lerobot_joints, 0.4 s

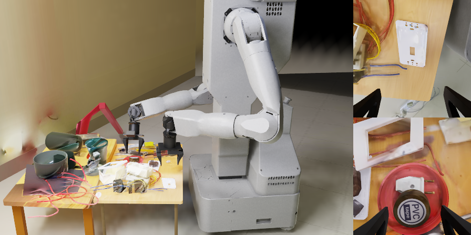R joints -5 -8 17 80 49 -18 71, 505 -59 47, 8 44 -89, 99 -17 0, 62. L joints -10 39 -28 -112 -53 35 78, 333 205 105, 1 -7 -100, -100 0 -1, 74. Torso joints -558. Base. Camera 458 1785 908, -9 -93 -34, -99 10 0
{"right_j1.pos": -4.8, "right_j2.pos": -8.3, "right_j3.pos": 17.2, "right_j4.pos": 79.8, "right_j5.pos": 49.4, "right_j6.pos": -18.2, "right_j7.pos": 70.7, "right_grip.pos": 68, "left_j1.pos": -9.6, "left_j2.pos": 39.3, "left_j3.pos": -28.0, "left_j4.pos": -112.0, "left_j5.pos": -52.5, "left_j6.pos": 34.6, "left_j7.pos": 78.2, "left_grip.pos": 83, "t1.pos": -558.4, "forward.pos": 0.0, "left.pos": 0.0, "turn_left.pos": 0.0}

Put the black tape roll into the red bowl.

{"right_j1.pos": -6.7, "right_j2.pos": -12.0, "right_j3.pos": 25.2, "right_j4.pos": 88.3, "right_j5.pos": 61.5, "right_j6.pos": -30.6, "right_j7.pos": 82.4, "right_grip.pos": 88, "left_j1.pos": -9.6, "left_j2.pos": 39.3, "left_j3.pos": -28.0, "left_j4.pos": -112.0, "left_j5.pos": -52.5, "left_j6.pos": 34.6, "left_j7.pos": 78.2, "left_grip.pos": 84, "t1.pos": -558.4, "forward.pos": -0.1, "left.pos": 0.0, "turn_left.pos": 0.0}
